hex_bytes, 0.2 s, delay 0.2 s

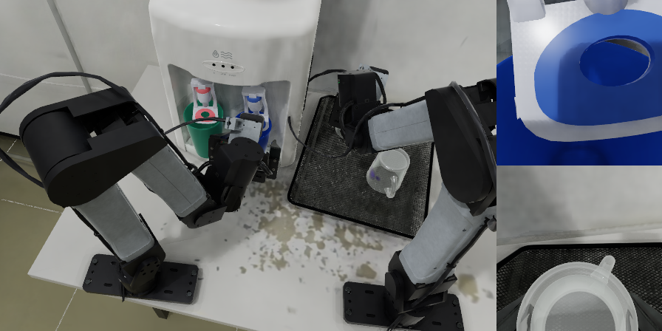R 246 640 607, 27 55 79, 94 2 -33, 60. L 8 636 511, 24 33 92, 97 -1 -25, 92. Camera 719, 0 82 58, 100 0 0

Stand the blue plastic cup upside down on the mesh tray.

7F68007FA8107FA80503C8037F37FF800800800343
